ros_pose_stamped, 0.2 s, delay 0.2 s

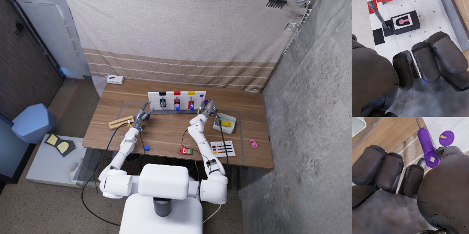R 717 -230 228, 83 25 -50, -26 96 5, 23, tips -21 -148 234, -18 -175 234, -4 -138 138, 19 -142 130, 32 -145 124. L 662 175 180, 44 -88 18, 83 33 -45, 94, tips -62 117 230, -64 226 227, -18 138 131, 4 142 127, 23 145 123. Camera -184 -41 1394, 54 2 -84, 7 -100 2
right_pose: {position: {x: 0.7172, y: -0.2305, z: 0.2285}, orientation: {x: -0.102, y: 0.860, z: 0.087, w: 0.492}}
right_gripper: {position: 0.0233}
right_thumb: {thumb_x: -0.0209, thumb_y: -0.1480, thumb_z: 0.2338}
right_index: {index_x: -0.0178, index_y: -0.1753, index_z: 0.2337}
right_middle: {middle_x: -0.0041, middle_y: -0.1380, middle_z: 0.1383}
right_ring: {ring_x: 0.0186, ring_y: -0.1419, ring_z: 0.1300}
right_little: {little_x: 0.0324, little_y: -0.1451, little_z: 0.1239}
left_pose: {position: {x: 0.6621, y: 0.1748, z: 0.1796}, orientation: {x: 0.198, y: 0.611, z: -0.546, w: 0.539}}
left_gripper: {position: 0.0940}
left_thumb: {thumb_x: -0.0623, thumb_y: 0.1173, thumb_z: 0.2303}
left_index: {index_x: -0.0642, index_y: 0.2260, index_z: 0.2270}
left_middle: {middle_x: -0.0184, middle_y: 0.1383, middle_z: 0.1307}
left_ring: {ring_x: 0.0042, ring_y: 0.1422, ring_z: 0.1273}
left_little: {little_x: 0.0225, little_y: 0.1446, little_z: 0.1230}

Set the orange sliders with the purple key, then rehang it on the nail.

right_pose: {position: {x: 0.6953, y: -0.2434, z: 0.2734}, orientation: {x: -0.207, y: 0.814, z: 0.178, w: 0.514}}
right_gripper: {position: 0.0000}
